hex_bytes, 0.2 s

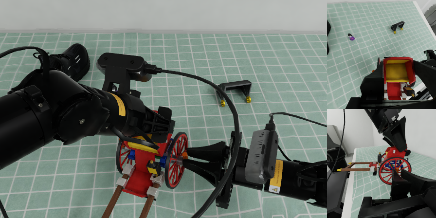R 54 426 231, -92 21 33, 34 3 94, 18. L -26 376 278, 36 80 48, 91 -20 -36, 72. Camera 577, 0 77 63, 100 -1 0

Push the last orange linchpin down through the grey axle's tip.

7D687A6CB7497A87E29F4800800800800800800B19
